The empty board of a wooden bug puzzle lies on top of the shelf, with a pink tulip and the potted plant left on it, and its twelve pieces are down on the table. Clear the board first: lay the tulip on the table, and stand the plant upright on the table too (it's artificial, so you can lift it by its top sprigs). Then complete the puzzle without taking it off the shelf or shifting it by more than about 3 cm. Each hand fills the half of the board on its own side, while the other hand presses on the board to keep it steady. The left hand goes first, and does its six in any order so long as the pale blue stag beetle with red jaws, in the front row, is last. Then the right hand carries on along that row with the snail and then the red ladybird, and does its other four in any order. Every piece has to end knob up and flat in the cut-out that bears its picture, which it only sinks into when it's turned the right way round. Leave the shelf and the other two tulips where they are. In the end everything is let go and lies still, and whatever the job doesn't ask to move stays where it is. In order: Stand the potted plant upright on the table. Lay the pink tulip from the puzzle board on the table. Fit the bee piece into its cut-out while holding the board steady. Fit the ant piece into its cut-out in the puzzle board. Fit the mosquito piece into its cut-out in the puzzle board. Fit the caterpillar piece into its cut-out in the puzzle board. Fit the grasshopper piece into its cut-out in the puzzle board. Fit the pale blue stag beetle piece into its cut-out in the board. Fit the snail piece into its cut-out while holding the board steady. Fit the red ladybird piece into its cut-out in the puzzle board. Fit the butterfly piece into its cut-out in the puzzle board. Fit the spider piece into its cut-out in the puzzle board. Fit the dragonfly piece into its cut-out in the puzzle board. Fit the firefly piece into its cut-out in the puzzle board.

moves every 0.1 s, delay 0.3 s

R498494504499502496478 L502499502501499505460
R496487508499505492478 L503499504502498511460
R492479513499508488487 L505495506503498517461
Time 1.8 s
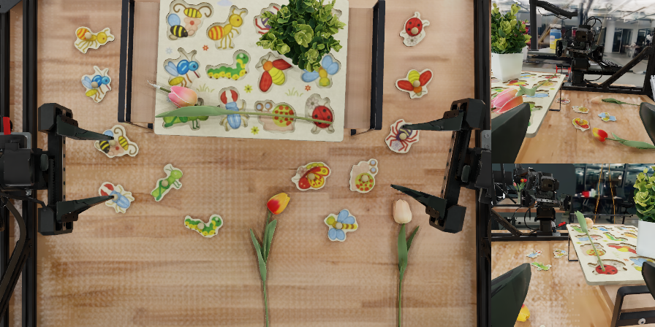C589 R553664257402502517517492598082 L451666254600493504504494400081

R490478516498510485500 L508495508503497521481
R486473520497512483500 L511494510503497525493
R482471522497513482500 L514494511503497528500
R478469524497514483500 L517493513503498530500
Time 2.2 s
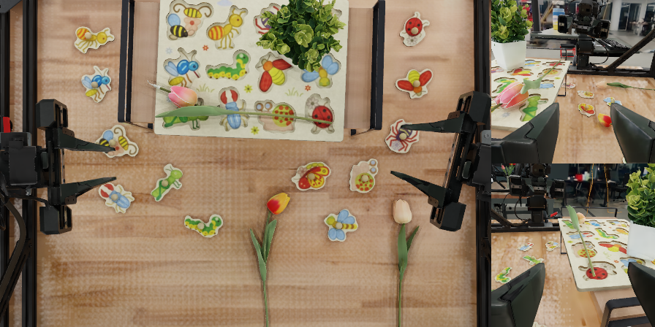C589 R551659260404514524523491597061 L452665255599511506507498400034

R477470525497514483500 L519493512502499531500
R476471526498514485500 L520493514501500531500
R475473526498513486500 L522494514501500531500
R476475525498512489500 L523495515500501530500
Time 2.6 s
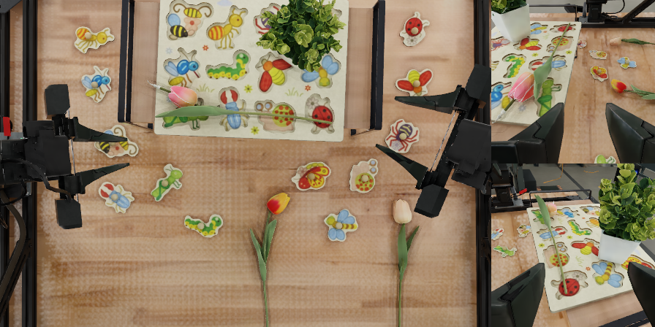C589 R543647268417539539537487592061 L457662260587548510510504401031

R476478524499511492500 L524493514498502528500
R478486522499509494500 L523496514497502525500
R480490520499507496500 L523497513497503522500
R485500516500504498500 L522498513497503518500
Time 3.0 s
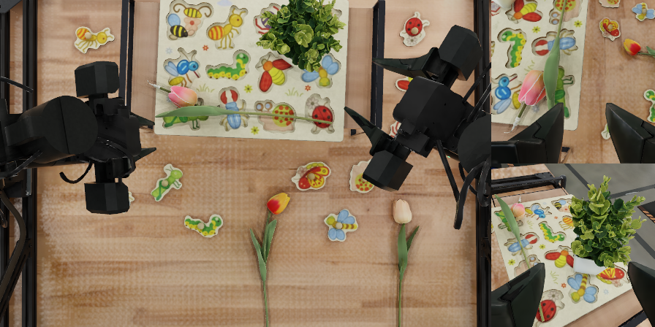C589 R532637278433554551549481585061 L467660265558581509506507400031

R488507512 L521499513497503515500
R494506507 L519503511498503512500
R498502502 L518504509498503510500
L515507507498502506500
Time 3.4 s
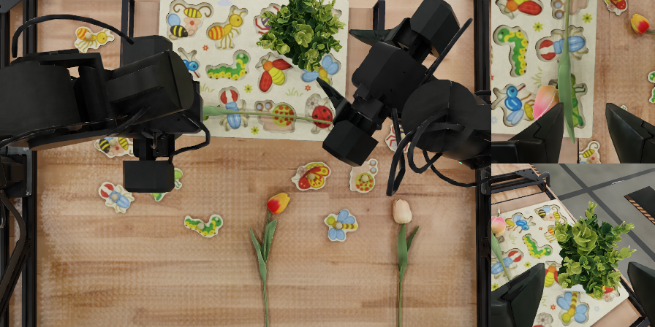C589 R525635286440557556555479581061 L476659271533594503500503400031

L513509506499501504500
L509513504
L505516502
L502512500
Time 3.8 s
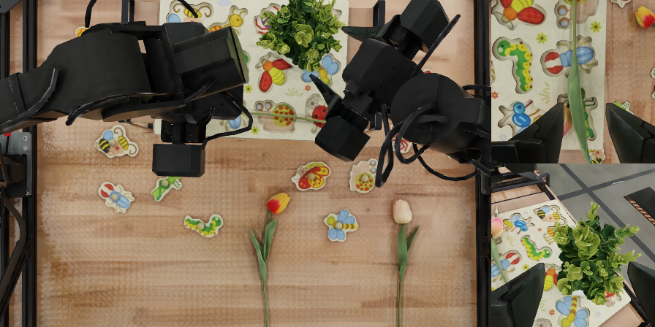C589 R523636286440557556555478581061 L483661274522598499497499400031

L501504500
hold
hold
hold
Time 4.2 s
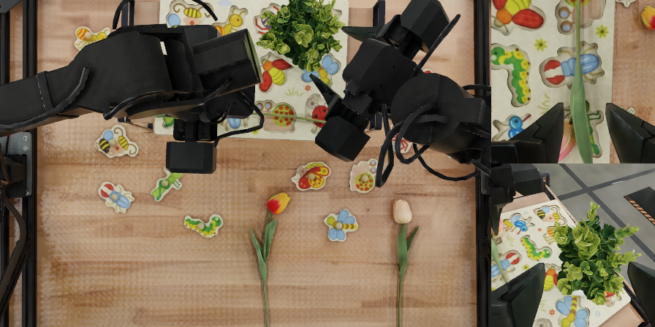C589 R523636286440557556555478581061 L485666275520598498496499400031

hold
R494504507 L505510502
R488508514500501501500 L510520502500500498500
R484512516 L510527502
R483513516 L508526501
R486512512 L506520500
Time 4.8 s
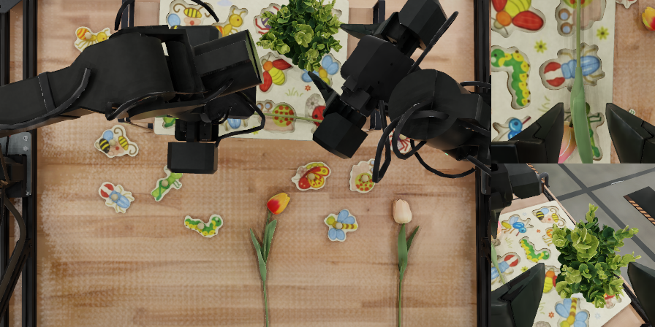C589 R522637288440557556556479580061 L486668275521598498496499400031

R490510509 L504517500
R495506505501499500460 L502510500500500500469
R498503502501499500460 L500503500500500500469
R500500500500500500460 L500500500500500500482
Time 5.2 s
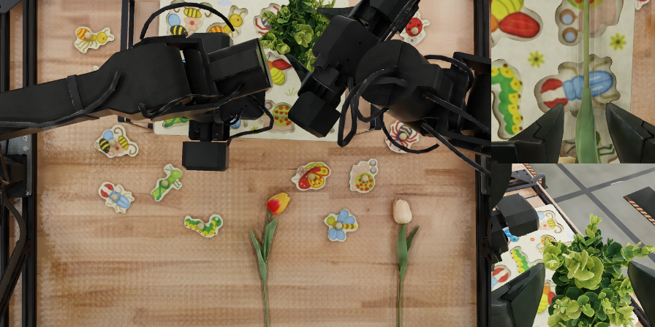C589 R516642294440557557556479580061 L489677276522598499496500400031

R500499500500500500471 L500500500500500500490
R500501500500500500476 L500500500500500500491
R500500499500500500476 L500500500500500500491
R500501500500500500477
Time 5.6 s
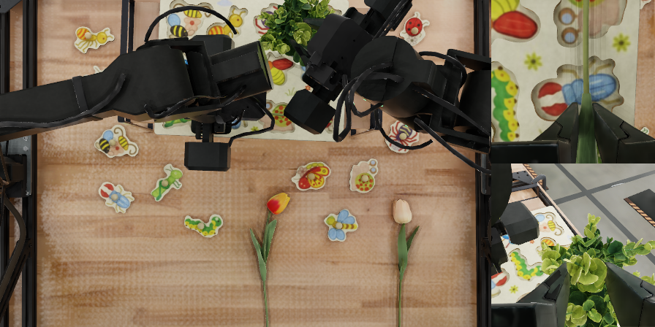C589 R515642295440556557556479580025 L489679276522597499496500400010

R500498500 L500496500
R500493500 L500492500
R500484500 L499485499
R500478500 L499480500
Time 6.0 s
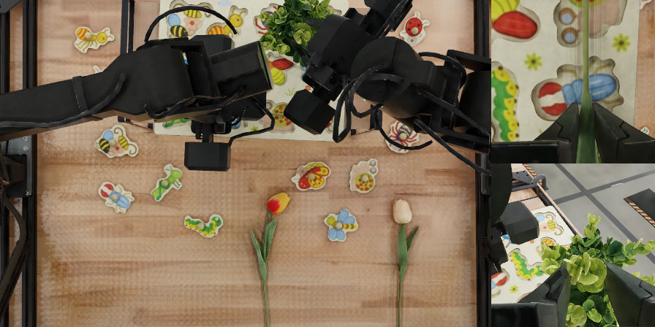C589 R515643295440556557556479580024 L489679276522597499496500400010

R501479491500498501490 L498480487501502500491
R501485482500496500490 L497482474501505500491
R502490472500493500490 L492489459501506500491
R503492466500492501490 L488492455501505500491
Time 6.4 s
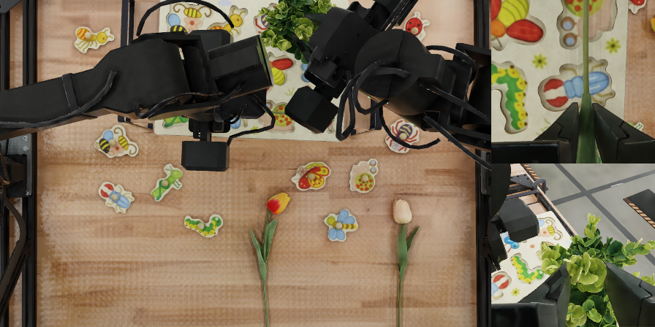C589 R515637294440557556555479580024 L489672275522597499496500400010

R504497458500490501490 L480503449
R504500453499488500490 L475511446500500502491
R505504449500485500490 L468520446499498502491
R507506445500484501490 L464525446499497501491
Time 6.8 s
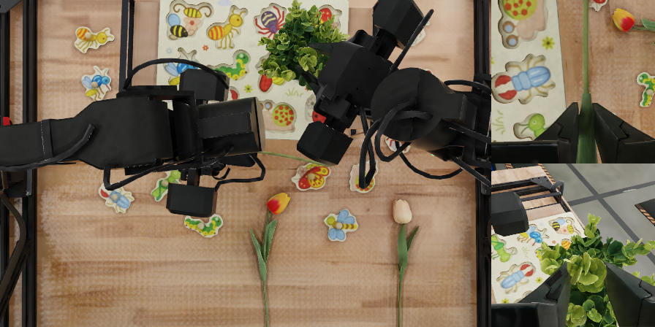C589 R516634283435557550547478586024 L486668259522598499488501401010

R508510441500482501490 L461531449499497501491
R508511438500481500490 L460534451499497500491
R509513436500479500490 L459539456
R511515435500478501490 L458542459499500500491
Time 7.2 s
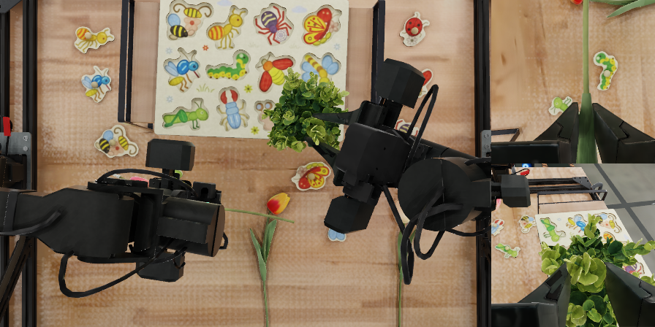C589 R519636261426557535528479594024 L473676237520598499491501400010

R513518435500478501490 L459542464
R514518436500478500490 L462541468499502500491
R515519436499478500490 L468539476499502500491
R517520437499478501490 L473536481499503500491
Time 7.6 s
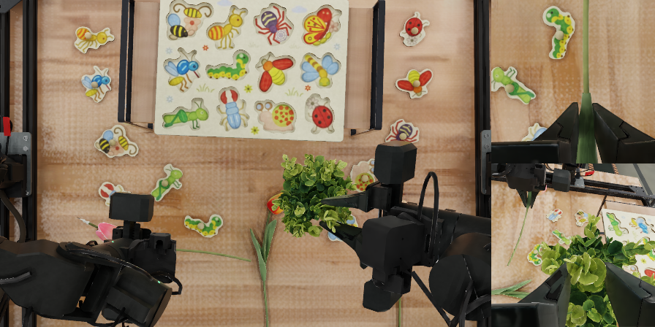C589 R523642235419557512500479598024 L456691219520598499492500400010

R517521441500480501490 L486529491
R518522443500480501490 L496524497
R517522447499482500490 L501513500
R517524450500483500490 L500504500
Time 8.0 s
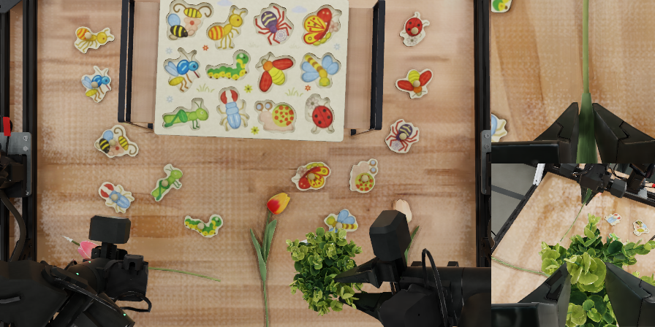C589 R530651210419557487470479593024 L444706210521598497489499401010

R516523457500486501490
R515523462499487501490
R512523470499490500490
R509522476500492500490
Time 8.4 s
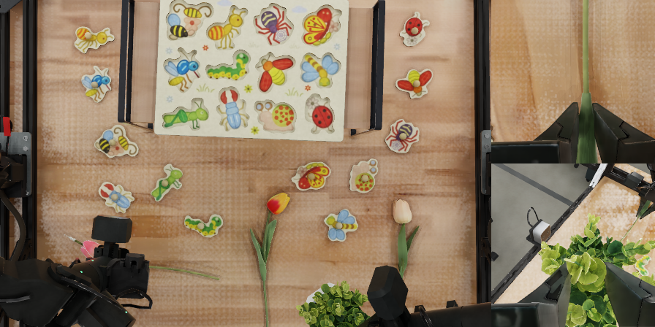C589 R538661189425557468448479583024 L444710210521598497489499401010

R505521487500496500490
R501520496
R500511499
R500503500
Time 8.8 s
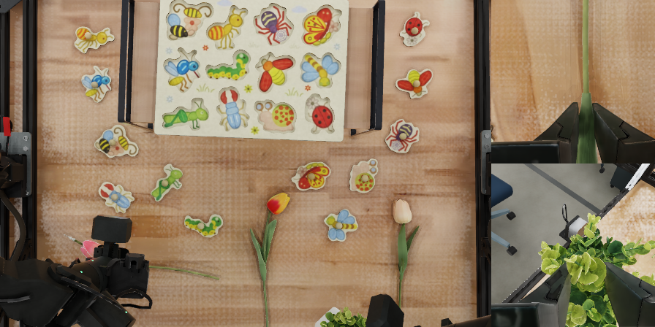C589 R543670179430557458438479575024 L444710210521598497489499401010

hold
hold
hold
hold
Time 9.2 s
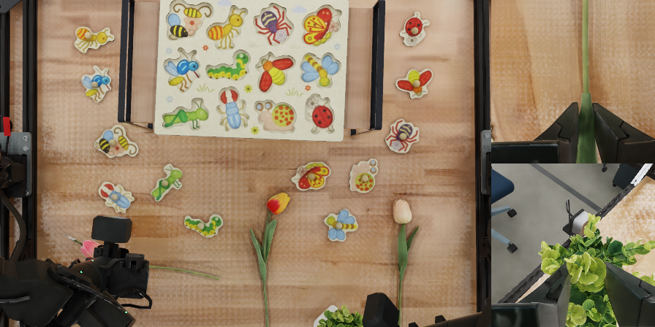C589 R543675178430557458437479575024 L444710210521598497489499401010

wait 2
R499507499 L500509501
R499516499 L500517500
R500518500 L500518500
R500515500 L500514500
R500509500 L500508501
R500505500 L499505501
R500502500500500501537 L500502500500500500521
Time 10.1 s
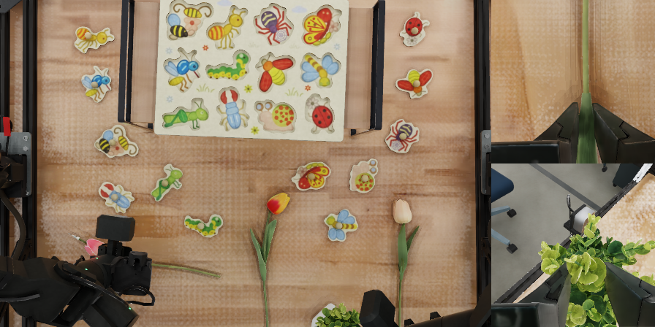C589 R543679178429557457438479575024 L444716210521598497489499401010

R500501500500500501537 L499501500500500500521
R500502500500500500531 L499501500500500500517
R501502500500499499511
R501502500
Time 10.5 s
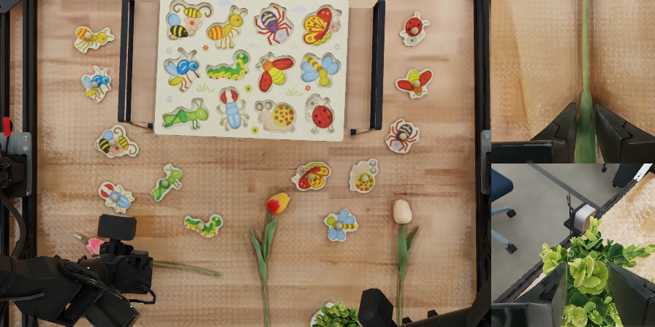C589 R542681178429556457438479575039 L444717210521598497489499401020

hold
hold
R507495504 L498491500
R513491508 L496482501
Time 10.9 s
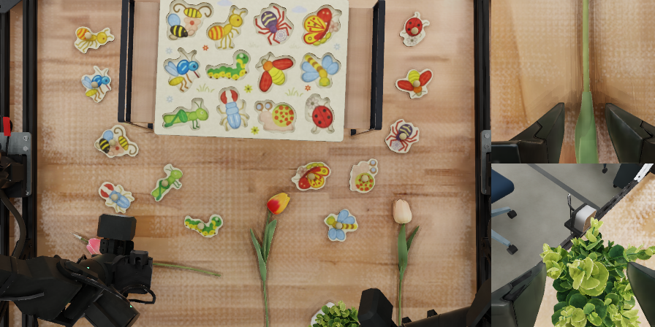C589 R543681178429556457438479575059 L444717210521598497489499401030

R523483514 L493466501
R529479518 L490454502
R525476532500504499500 L490456512499502501500
R517474544499507499500 L489465523499505503500
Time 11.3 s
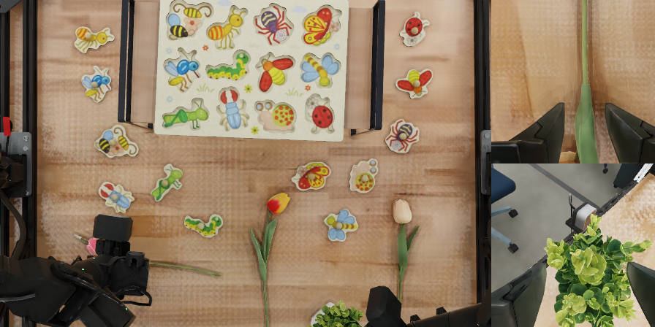C589 R546678180429556457437479575059 L443712210521598497488500401030

R507476555499511499500 L489477534499509503500
R501479559499514498500 L490483540498510503500
R494485563500518496460 L490493547498510501500
R490489563501520495460 L490497549498510499500
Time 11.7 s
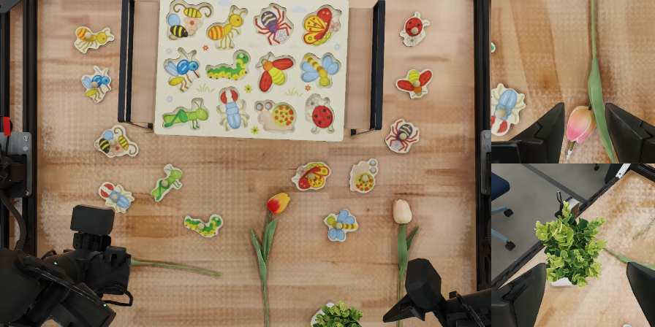C589 R554668194427556461442480579059 L439697216518598495484498401030

R487495565501522493460 L490503551499509497500
R485497566501524491473 L492506550499508495500
R483501565500525490486 L492510549501506492500
R482504564499525489500 L492512547503505491500
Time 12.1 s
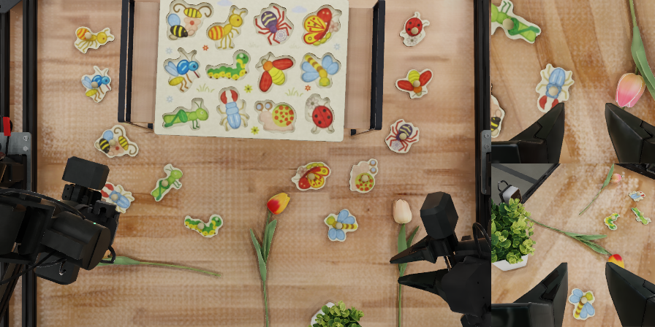C589 R551662220423561482464482592021 L434694235517598490471495404030

R482507563497524489500 L493514543506503491500
R483508561496522489500 L494515539507503491500
R483510557494520491500 L496516531507502493500
R484512554493518493500 L497516525506502494500
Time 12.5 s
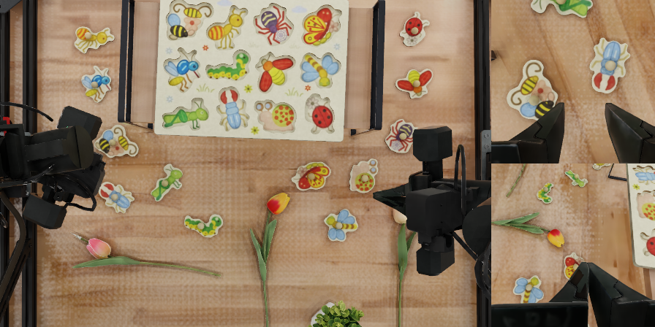C589 R544663246430571508496485599000 L431698254526596490463500407030

R485514548493514495500 L501517513503500497500
R486514543493512496500 L505516504
R488515534494509497500 L505509500
R490515527495507499500 L501503500
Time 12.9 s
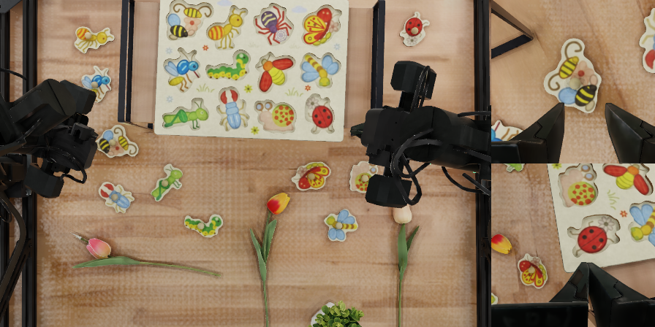C589 R537668269444580520522492597000 L429705265534594497461511408030

R494515514497503500500
R498515504
R499510499
R500504500
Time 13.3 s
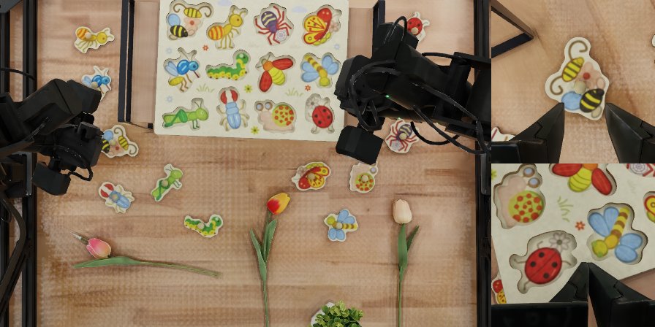C589 R533674282449584520534498594000 L430708266535594497462511408030

hold
hold
hold
hold
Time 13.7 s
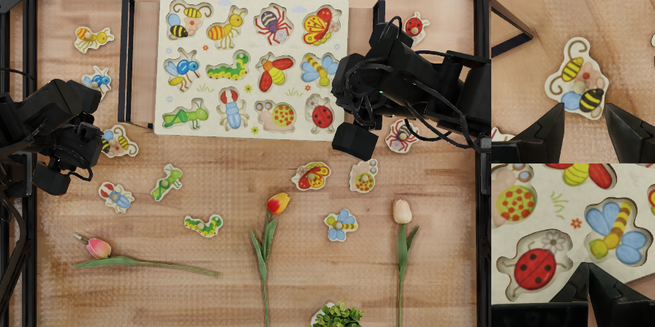C589 R532677282449584520534498594000 L430708266535594497462511408030

R499502499 L504508500500501500500
R499504499501500500500 L509516501500502500500
R500506500 L509519501
R500506499 L509517501
R501505500 L506514500
R502505500 L504510500
R502504500 L502505500500500499477
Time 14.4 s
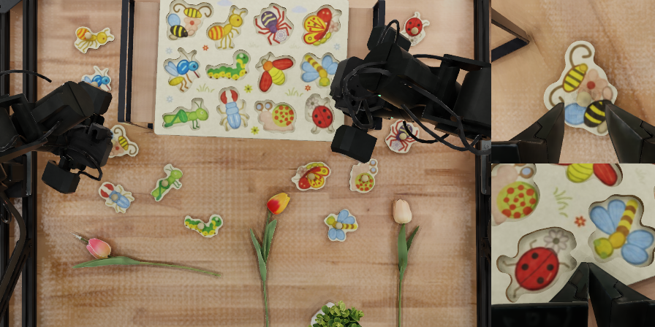C589 R532679282449584520533498594000 L433714266535594496460511409030

R502504499 L500502500500500500477
R502503500 L499501499500500501486
R502504500
R502504500
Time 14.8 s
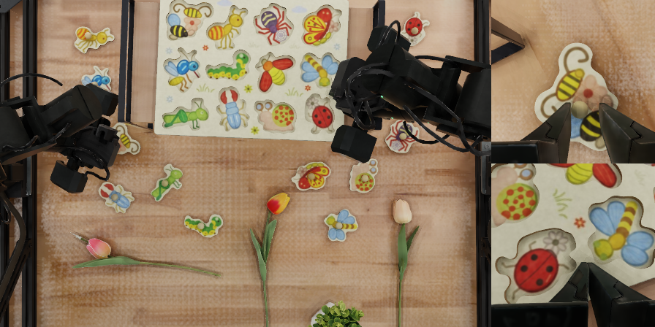C589 R532679282447583520533498594000 L435717266536593497460512409016

R502503500
R501503500 L500495501
R501503500 L500489500
R501502500 L501475498501503498490
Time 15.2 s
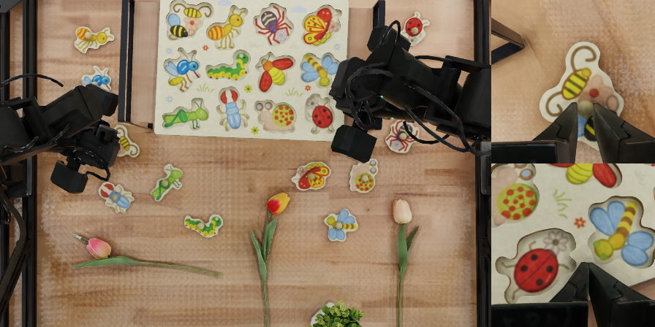C589 R532679282447583520533498594000 L435717266535593497460512409011

R501503500 L500464495501505498490
R501503500 L500452493501506497490
R501502500 L499446493501507496490
R501502500 L499441495502505494490
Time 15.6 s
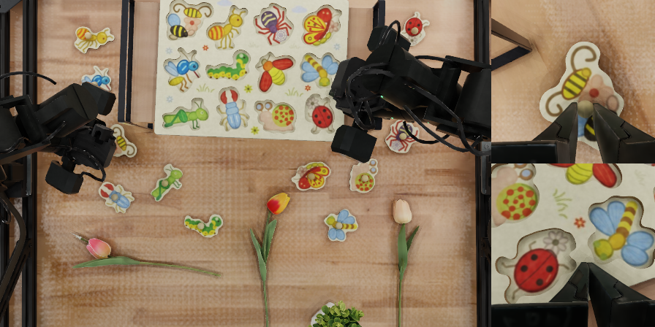C589 R532679282447583520533498594000 L434710266535593496458512410011

R501503500 L500438497502504494490
R501502500 L504440502502499495490
R501502500 L507443507502496496490
R501503499 L513451515500491499490
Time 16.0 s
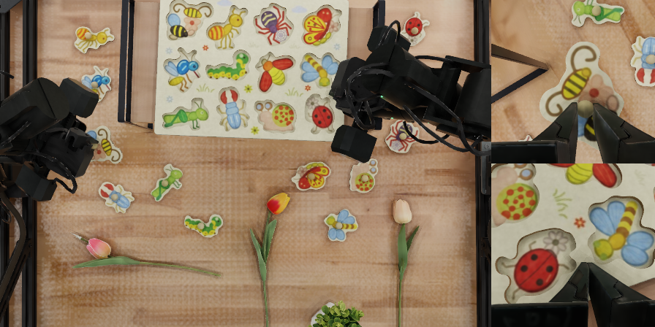C589 R532679282447583520533498594000 L434689263540591495452517414011

R501503500 L518458521499488501490
R501502500 L525469530498483502490
R501502500 L530479536497480504490
R501503500 L535490542497477504490
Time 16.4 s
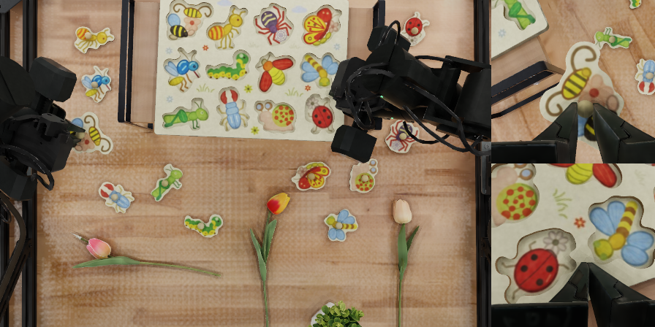C589 R532679282447583520533498594000 L438667268544590500459520411011

R501502500 L538498546496475505490
R501503499 L539507548497474503490
R501503500 L540513549498474502490
R501502501 L538518547499476501490
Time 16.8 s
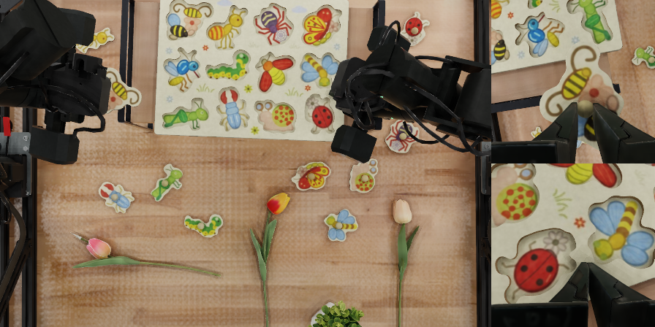C589 R532679282447583520533498594000 L450661283537593508486514402011

R501502500 L536520545500478500490
R501502499 L529520536501482498490
R501502500 L525520530501485497490
R501503500 L514517517501492498490
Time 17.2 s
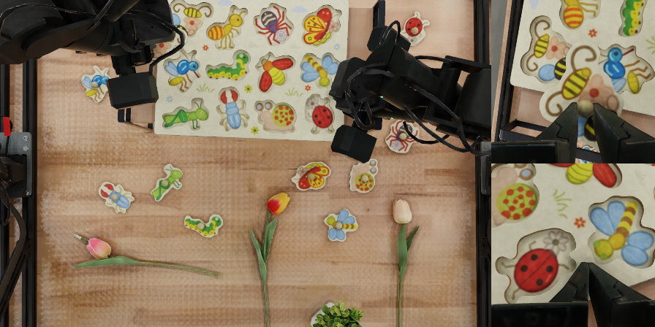C589 R532679282447583520533498594000 L465667302529594517520512403011

R501503500 L505515506
R501503500 L500508500
R501503499 L501502499
R501502500
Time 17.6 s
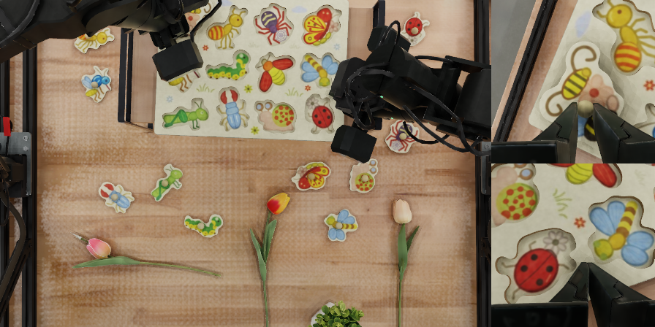C589 R532679282448583520533498594000 L472676312527594523536512408011

R501503500 L501499499
R501502500 L501499500
R501503500
R501502500 L501498500
R501502500
R501502500
R501502500
hold
R501502500
R501502500
R501501500 L499500499500498500490
R500500500 L500501499500495500490
L500502499500496500490
L500503500
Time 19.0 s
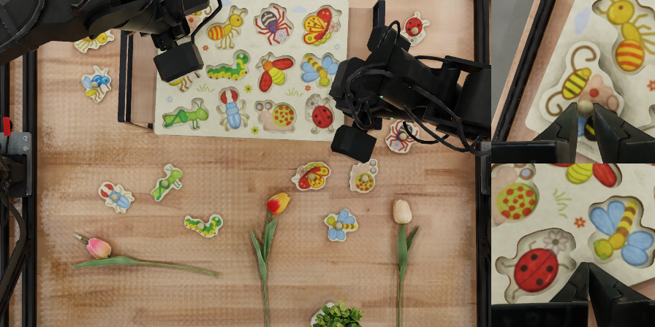C589 R532679282448583520533498594000 L472677312527593523536512408011

L500504500
L500505500
L500505500
L500506500
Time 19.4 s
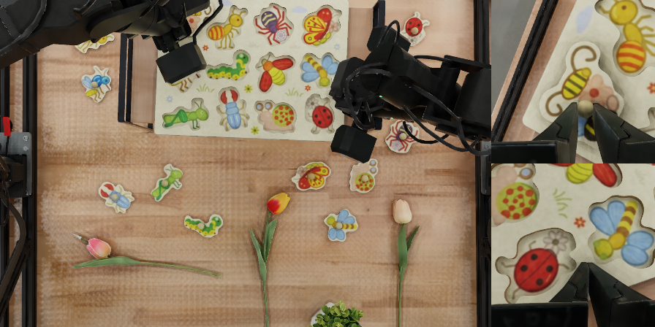C589 R532679282448583520533498594000 L472677311526593524540513409011

L500504499
hold
hold
hold
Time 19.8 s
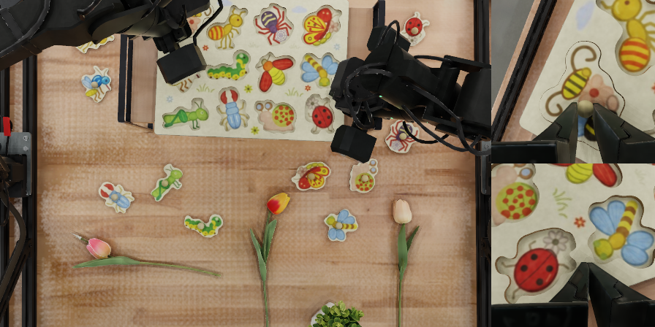C589 R532679282448583520533498594000 L472679311526593525540513409011

L500500500500500500516
L500499500500500500516
L500495500500500500513
L500491500
R501502500 L490483502500503500500
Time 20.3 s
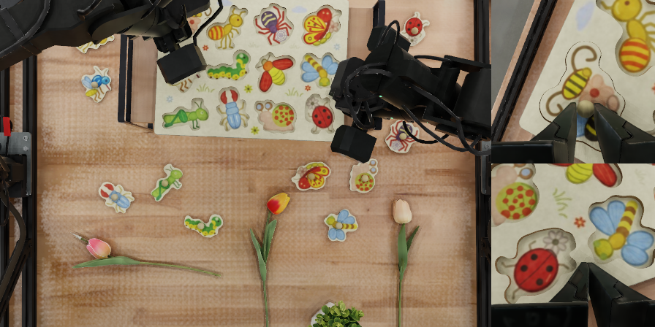C589 R532679282448583520533498594000 L472679312527593525540513409019

L480476504500505499500
L468474507501508499500
R501502500 L463477507502510500500
R501502500 L457486508502513502500
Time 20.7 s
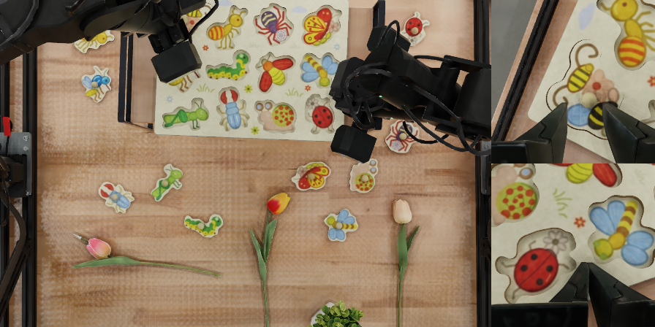C589 R532679282448583520533498594000 L470675312527593524538513408026

L455491507502514503500
L454503507501515504500
L454512507500516504500
R501502499 L456525506498516505500
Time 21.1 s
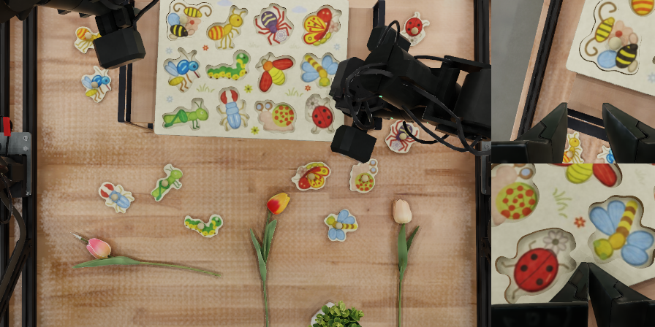C589 R532679282448583520533498594000 L454667315530593521524514404026

R501502500 L458532506497516505500
L462542505495515505500
L466546504494515504500
R501502500 L472549502493513503500
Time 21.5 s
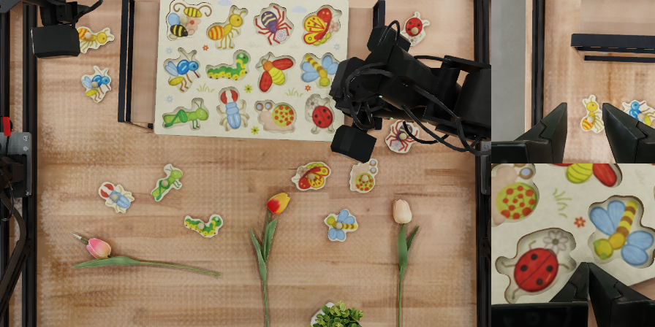C589 R532679282448583520533498594000 L436673317528595513502513401026

L475549502494511501500
L482545501495509500500
L487541500496507500500
L496529499498504500500
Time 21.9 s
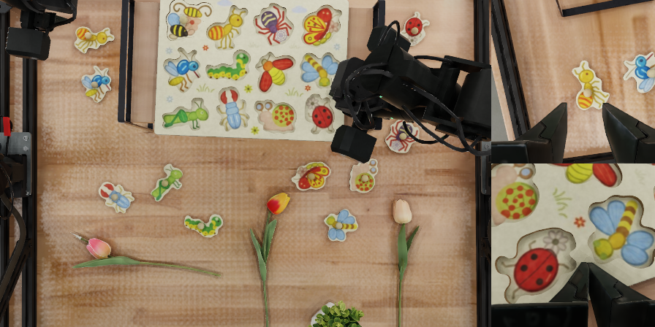C589 R532679282448583520533498594000 L423691318526597499482504402026

L501520500
L503510500
R501502500 L501503501
hold
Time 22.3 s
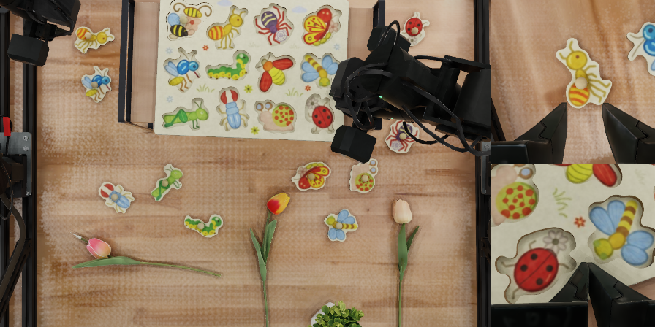C589 R532679282448583520533498594000 L419706318526596492474499403026

hold
hold
hold
L503509500
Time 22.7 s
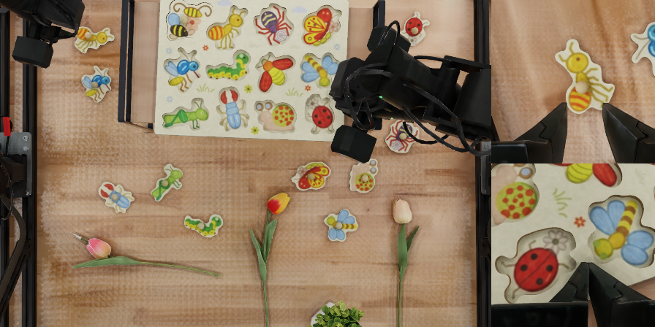C589 R532679282448583520533498594000 L419707318526596492474499403026

R500500500 L507518498
L507521498
L505519499
L504514499
L503511499
L501506499500500500481
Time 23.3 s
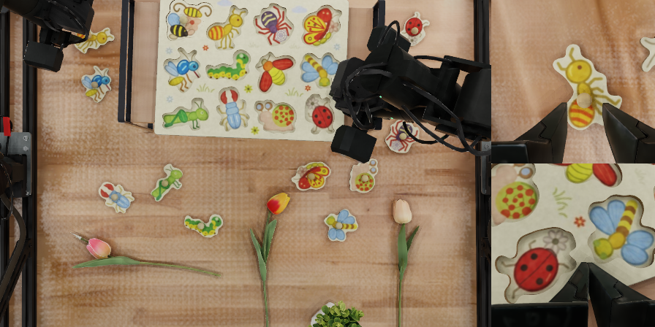C589 R532679282448583520533498594000 L421714317526596492474499404026

L500502500500500500481
L500500499500500500489
L499501499
hold
